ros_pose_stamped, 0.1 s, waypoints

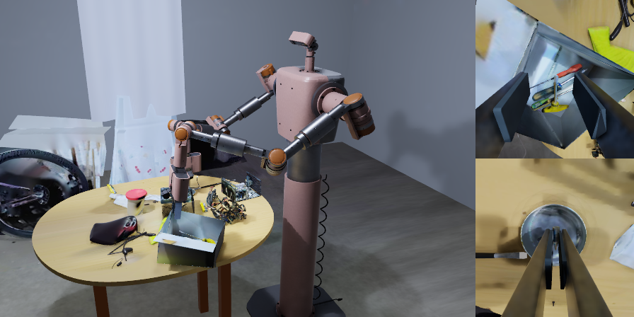R 530 -164 45, 0 0 -100, 99 16 0, 5. L 684 319 170, 12 0 -99, -3 -100 0, 40. Camera 950 1673 872, -32 -88 -34, -94 35 0
right_pose: {position: {x: 0.5299, y: -0.1642, z: 0.0449}, orientation: {x: 0.646, y: 0.763, z: 0.000, w: 0.000}}
right_gripper: {position: 0.0048}
left_pose: {position: {x: 0.6842, y: 0.3192, z: 0.1699}, orientation: {x: -0.998, y: 0.016, z: -0.061, w: 0.001}}
left_gripper: {position: 0.0396}

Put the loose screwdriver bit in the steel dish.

right_pose: {position: {x: 0.5329, y: -0.1652, z: 0.0180}, orientation: {x: 0.645, y: 0.764, z: 0.001, w: 0.000}}
right_gripper: {position: 0.0000}
left_pose: {position: {x: 0.6842, y: 0.3186, z: 0.1704}, orientation: {x: -0.998, y: 0.018, z: -0.061, w: 0.001}}
